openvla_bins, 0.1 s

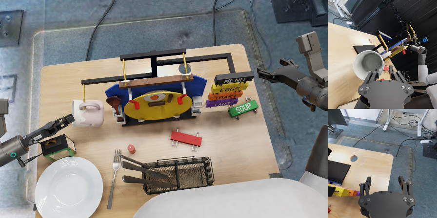R 325 -129 817, -29 -47 83, 93 -35 13, 72. L -277 28 798, 83 -48 27, 38 14 -91, 26. Camera 912, 0 -36 -93

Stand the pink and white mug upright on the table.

128 128 128 128 128 128 255 130 127 130 128 128 129 91
